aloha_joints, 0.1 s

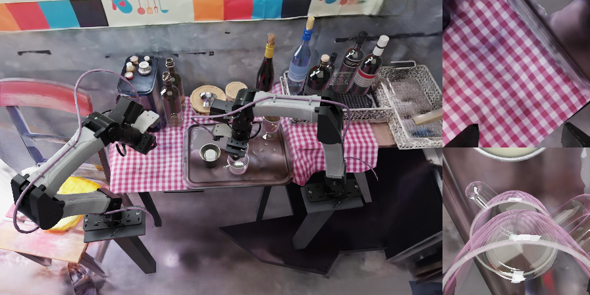R joints 65 110 98 -76 -1 -3, 153 -64 144, 0 3 -100, 93 -38 -1, 78. L joints -40 58 58 -62 1 2, 183 243 204, 36 -32 -88, -67 -74 0, 50. Camera -446 76 1081, 54 -7 -84, -13 -99 0
[-0.703, 1.007, 1.015, -1.074, 0.015, 0.030, 0.56, 1.139, 1.921, 1.711, -1.332, -0.012, -0.044, 0.88]

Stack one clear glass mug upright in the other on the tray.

[-0.703, 1.007, 1.015, -1.074, 0.015, 0.030, 0.56, 1.155, 1.862, 1.693, -1.330, 0.005, -0.004, 0.41]
